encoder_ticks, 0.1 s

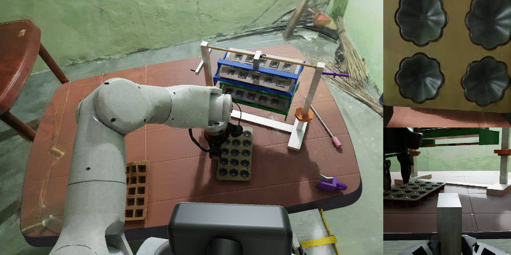R joints 19 86 -89 -108 3 -53 12, 140 -162 44, 97 24 -3, 24 -97 -1, 14. L joints -14 -84 54 -75 -69 31 -33, 468 59 20, 7 0 -100, -100 5 -7, 82. Camera -4 -11 851, 54 17 -82, 9 -99 -14
2259,3027,1040,818,2086,1445,2190,14,1888,1093,2661,1192,1264,2405,1676,82

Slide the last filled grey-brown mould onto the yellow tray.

2259,3027,1040,818,2086,1445,2190,0,1886,1092,2662,1192,1267,2402,1671,82
